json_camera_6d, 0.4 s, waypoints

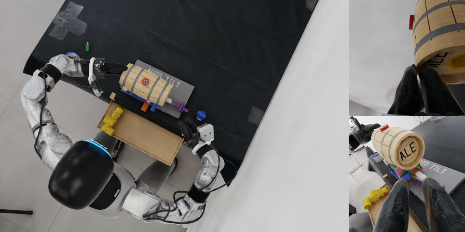R 33 20 1079, -53 -76 37, 83 -36 43, 17. L -166 -151 1082, 100 4 -2, 1 21 98, 6. Camera 1220, 0 -19 -98
{"right": {"position": [0.033, 0.020, 1.079], "rotation": [0.198, -0.537, -0.820, 0.826, -0.358, 0.435], "gripper": 0.017}, "left": {"position": [-0.166, -0.151, 1.082], "rotation": [-0.040, 0.977, -0.207, 0.014, 0.208, 0.978], "gripper": 0.006}}

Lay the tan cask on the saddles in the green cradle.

{"right": {"position": [0.033, 0.021, 1.079], "rotation": [0.199, -0.537, -0.820, 0.826, -0.359, 0.435], "gripper": 0.017}, "left": {"position": [-0.166, -0.154, 1.080], "rotation": [-0.030, 0.975, -0.222, 0.055, 0.224, 0.973], "gripper": 0.000}}
